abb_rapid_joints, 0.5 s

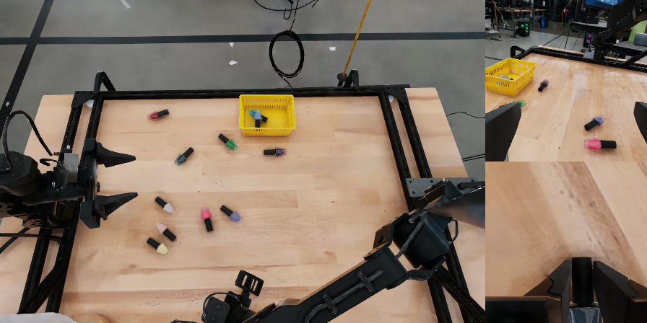R joints 31 145 120 -45 23 51, -219 58 19, 20 46 -86, 91 -41 -1, 14. L joints 6 0 6 -13 -6 -6, 36 233 179, 19 -97 -12, -97 -20 10, 80. Camera -197 13 742, 42 -1 -91, -2 -100 0
T_ROB_R: MoveAbsJ [30.8,144.8,120.0,-45.4,22.8,51.1], vmax, fine, tool0;
T_ROB_R: g_MoveTo 14.2;
T_ROB_L: MoveAbsJ [6.3,0.0,6.1,-13.1,-5.6,-6.4], vmax, fine, tool0;
T_ROB_L: g_MoveTo 79.8;

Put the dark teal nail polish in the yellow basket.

T_ROB_R: MoveAbsJ [25.8,129.2,106.1,-45.9,24.1,56.5], vmax, fine, tool0;
T_ROB_R: g_MoveTo 0.0;
